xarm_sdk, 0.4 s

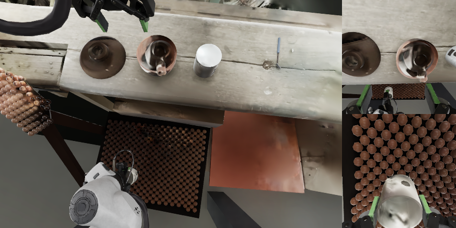R 244 175 68, -1 0 -100, 100 8 -1, 68. L 646 99 466, 0 -7 -100, -4 -100 7, 91. Camera 384 -21 800, 19 3 -98, 4 -100 -2
right.set_servo_cartesian([243.9, 174.8, 67.7, -179.7, 0.0, 94.8])
right.set_gripper_position(639)
left.set_servo_cartesian([646.1, 98.8, 465.5, 175.7, 0.1, -2.2])
left.set_gripper_position(850)

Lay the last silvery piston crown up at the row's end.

right.set_servo_cartesian([243.0, 168.8, 141.5, -178.2, 3.3, 86.2])
right.set_gripper_position(255)
left.set_servo_cartesian([646.1, 98.8, 465.5, 175.8, 0.0, -2.2])
left.set_gripper_position(847)
